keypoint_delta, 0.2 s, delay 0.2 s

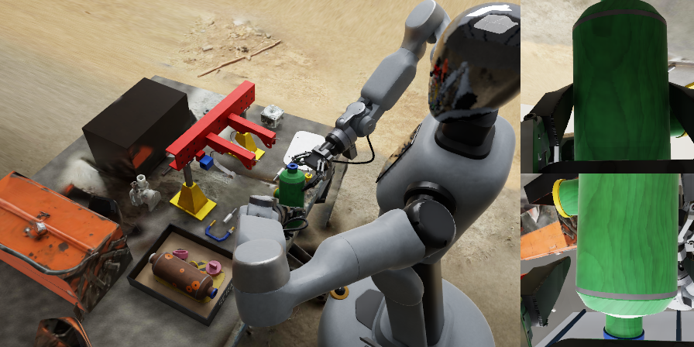R 99 971 813, -73 26 -64, 58 -27 -77, 95. L 102 1053 786, 35 68 64, -93 14 35, 76. Camera 1189, 1 75 66, 100 -1 0

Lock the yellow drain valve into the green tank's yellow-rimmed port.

R544490544532517478476529536 L499499500538492487462504516
